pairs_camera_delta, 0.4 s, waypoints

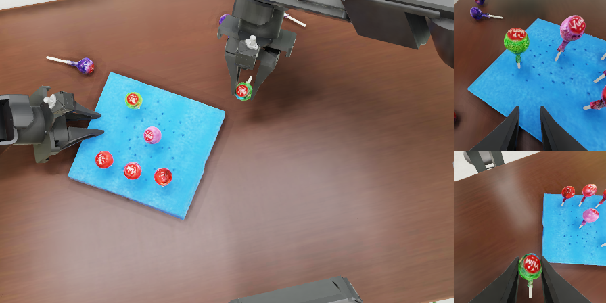R 25 -89 980, -20 84 51, -96 -27 7, 24. L -207 -42 1065, 80 -3 60, 20 95 -22, 24. Camera 1055, 0 -24 -97

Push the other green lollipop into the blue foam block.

R: position x=-61 y=+4 z=-13 rotation rx=-17.1 ry=-3.6 rz=+25.6 grip=-24 | L: position x=+0 y=+2 z=+1 rotation rx=-0.2 ry=-0.2 rz=+0.2 grip=+1
